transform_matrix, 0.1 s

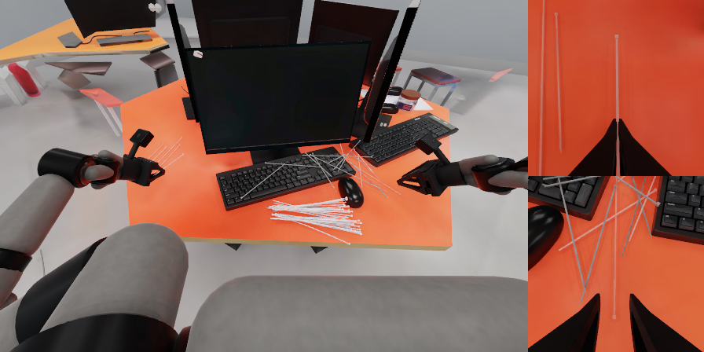R 458 -337 53, 52 42 -74, 63 -78 0, 26. L 501 383 44, 63 -31 -71, -41 -91 4, 1. Base. Camera 64 61 476, 70 1 -72, 1 -100 -1
right matrix: 0.579 0.625 0.523 0.458 0.467 -0.781 0.416 -0.337 0.668 0.004 -0.744 0.053; gripper: 0.026
left matrix: 0.664 -0.409 0.626 0.501 -0.269 -0.912 -0.310 0.383 0.698 0.038 -0.715 0.044; gripper: 0.001
base: 0.000 0.000 0.000

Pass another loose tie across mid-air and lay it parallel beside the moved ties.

right matrix: 0.580 0.624 0.523 0.459 0.465 -0.781 0.416 -0.336 0.669 0.002 -0.744 0.053; gripper: 0.027
left matrix: 0.683 -0.305 0.663 0.545 -0.197 -0.952 -0.234 0.390 0.703 0.029 -0.711 0.032; gripper: 0.000
base: 0.000 0.000 -0.002
